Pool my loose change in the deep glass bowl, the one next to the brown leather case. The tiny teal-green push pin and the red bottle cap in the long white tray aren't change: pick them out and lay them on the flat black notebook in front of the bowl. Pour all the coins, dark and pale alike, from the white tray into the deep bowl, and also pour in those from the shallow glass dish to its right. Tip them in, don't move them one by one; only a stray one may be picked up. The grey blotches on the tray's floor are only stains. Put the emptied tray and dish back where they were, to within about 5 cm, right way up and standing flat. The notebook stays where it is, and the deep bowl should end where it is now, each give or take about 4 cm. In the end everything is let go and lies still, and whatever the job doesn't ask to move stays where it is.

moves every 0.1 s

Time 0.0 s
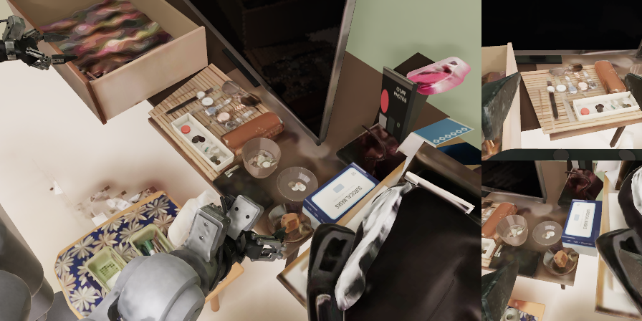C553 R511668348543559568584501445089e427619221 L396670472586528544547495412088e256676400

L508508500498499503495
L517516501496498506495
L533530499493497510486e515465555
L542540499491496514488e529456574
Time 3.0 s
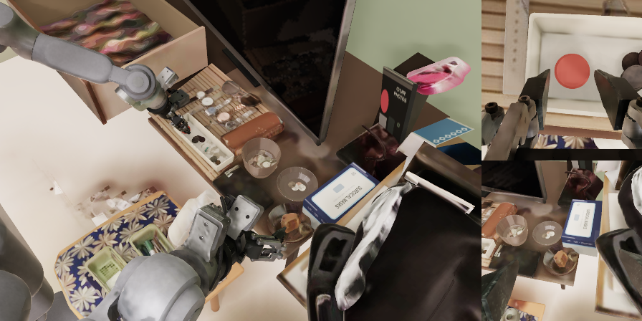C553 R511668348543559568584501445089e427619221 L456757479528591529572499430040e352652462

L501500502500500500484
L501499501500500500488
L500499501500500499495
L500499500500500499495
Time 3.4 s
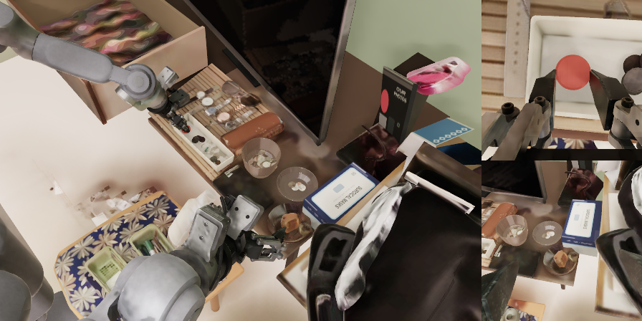C553 R511668348543559568584501445089e427619221 L456757480529591529572499431029e352652462

L500500500500500500495
L501500499500500500505
hold
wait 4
L500493500
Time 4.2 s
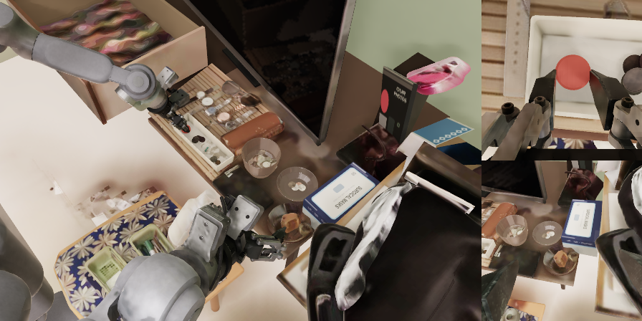C553 R511668348543559568584501445089e427619221 L456756480529591529572499431029e352652462

L500487500
L501476500
L501471499
L502474499
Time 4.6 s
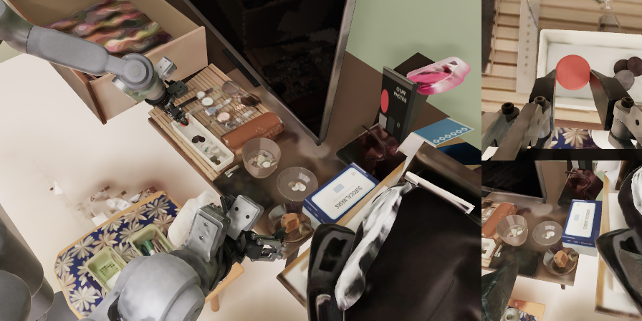C553 R511668348543559568584501445089e427619221 L456748480529591529572499431029e350648462

L502481498e499485498
L500491498e501489499
L501497500
L500501498
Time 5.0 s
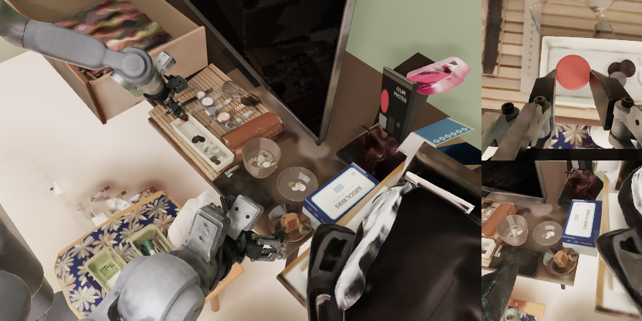C553 R511668348543559568584501445089e427619221 L456744480529591529572499431029e350645462

L501501498
L501501498
L501501498
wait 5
L507499492500502500500
L513499483500503500500
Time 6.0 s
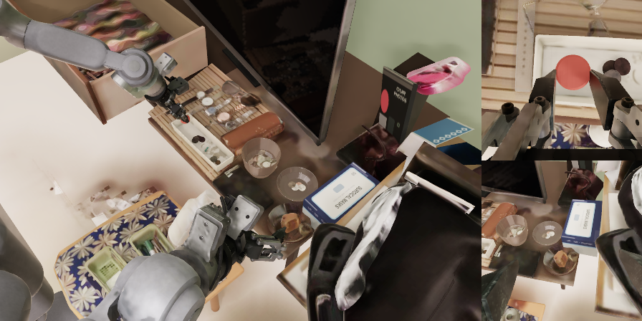C553 R511668348543559568584501445089e427619221 L458744477529591528571499430029e352644462

L525497467500505500500
L533496457500507500500
L540495449500509500500
L539495451500508500500
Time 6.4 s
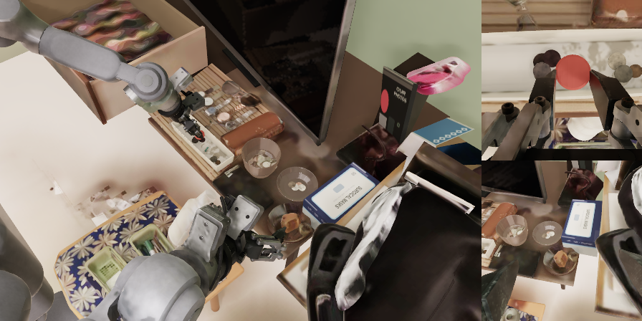C553 R511668348543559568584501445089e427619221 L472743459532592525563499423029e365644458

L540495452500508500500
L540495452500508500500
L540495452500508500500
L539495452501508500500
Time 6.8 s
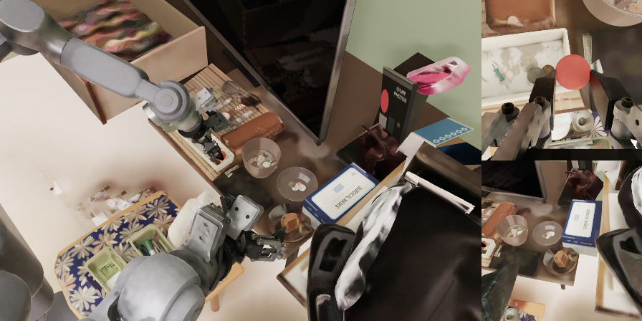C553 R511668348543559568584501445089e427619221 L488742438534592521554499416029e381645451

L539496453501508500500
L539498453500508500500e535514477
L531512465500506499500e527523482
L522526475500504499500
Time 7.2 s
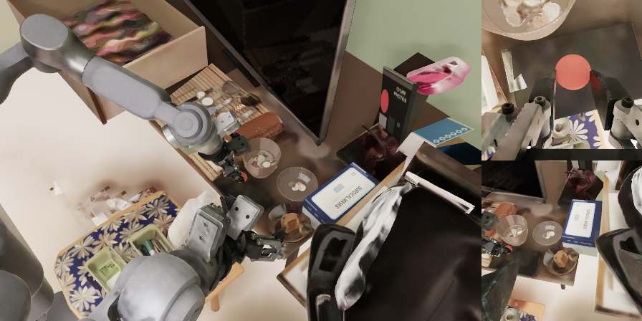C553 R511668348543559568584501445089e427619221 L502744421537591517544499410029e394650443

L509532489
L503529498
L500520505
L500512502
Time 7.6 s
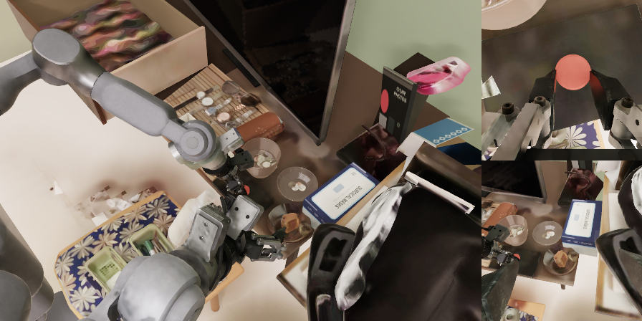C553 R511668348543559568584501445089e427619221 L504754419537591517543499410029e397656440

L501504501500499500514
L500501501500499500511
L500500502500500500508
L500500502
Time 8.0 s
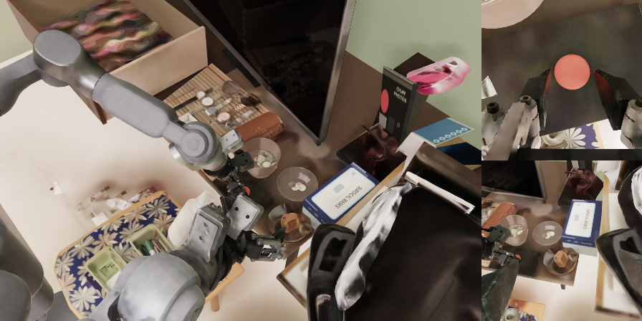C553 R511668348543559568584501445089e427619221 L504755419537591517543499410039e397656440

L500500502
L500500502
L500499502
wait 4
L498489500
L497478499
L491461501499497500500
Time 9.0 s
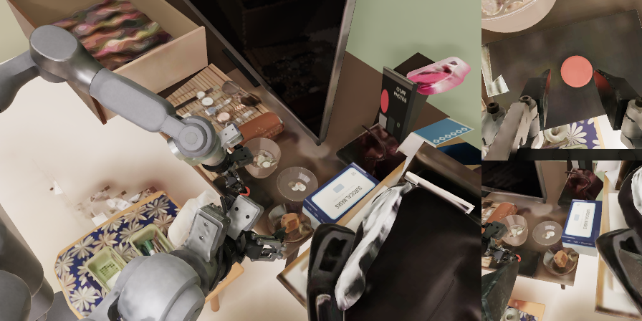C553 R511668348543559568584501445089e427619221 L502749420536592517545499411039e395654442

L485451504499495501500
L475466525498486502493
L466488540497478503493e474510521
L460503550496474504489e471523523
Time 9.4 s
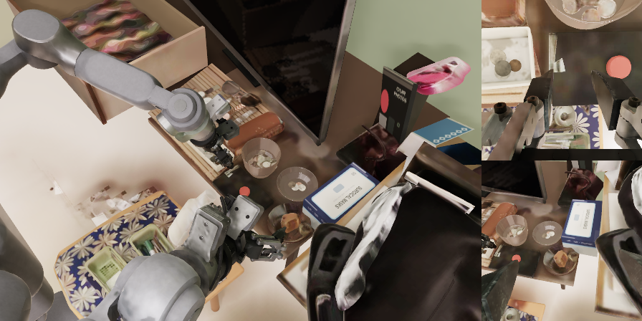C553 R511668348543559568584501445089e427619221 L490738433528593523565499424032e387650448

L461507544494475504493
L463505544495476504490
L465504546496476504493
L474503535497481503493e484514509
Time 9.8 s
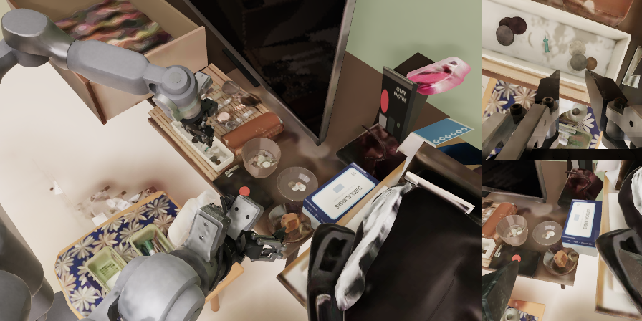C553 R511668348543559568584501445089e427619221 L475740452514596524587500451022e378654454

L483503523498487502500e488515506
L493503506498494500500
L498501501
hold
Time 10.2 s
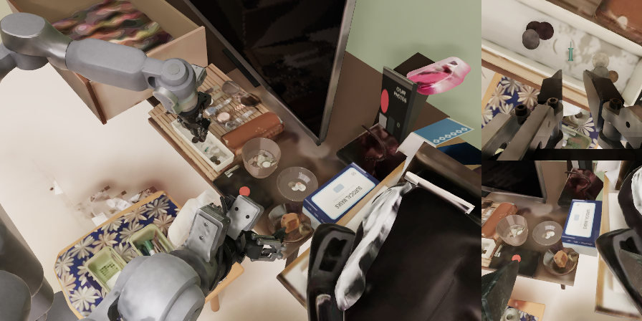C553 R511668348543559568584501445089e427619221 L472741456511596524591500458019e375657455

L500501498
hold
hold
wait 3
L502510502
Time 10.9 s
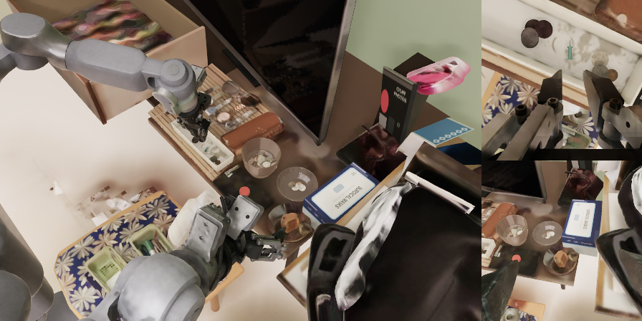C553 R511668348543559568584501445089e427619221 L472741456512596524591499458019e375658455

L503520505
L502531507
L503535508
L502529506
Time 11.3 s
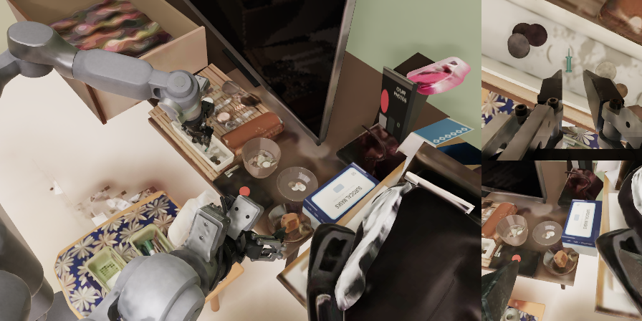C553 R511668348543559568584501445089e427619221 L474752458512596524591499458019e377663454

L501521505
L501513504
L500510503
L500505502499500501486
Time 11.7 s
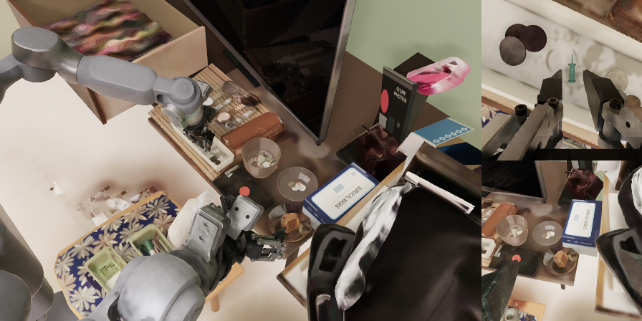C553 R511668348543559568584501445089e427619221 L474757459512597523591499458017e378665453

L500502501499500501486
L500500501500500500491
hold
hold
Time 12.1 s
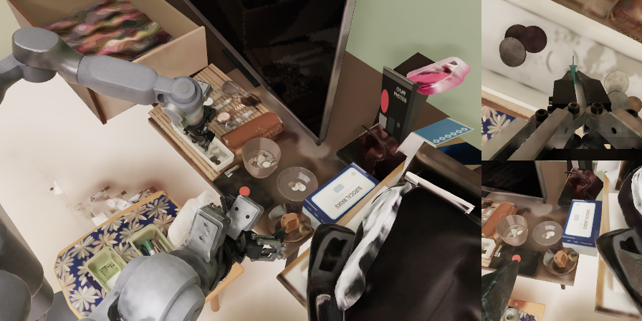C553 R511668348543559568584501445089e427619221 L474758459511597523591499458005e378665453

hold
L500500500500500500507
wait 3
L500494500
L500487500
L501476501
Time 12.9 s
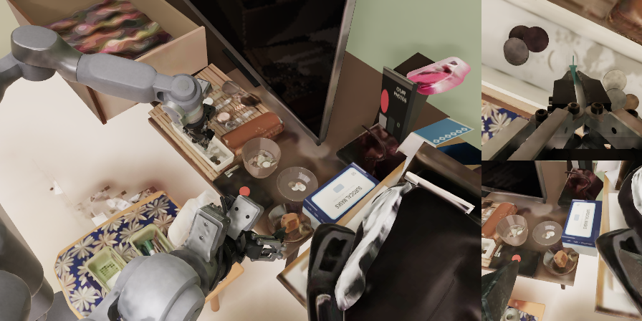C553 R511668348543559568584501445089e427619221 L474755460511597523591499458005e378664454

L501469500
L502473500
L501480500
L500491499
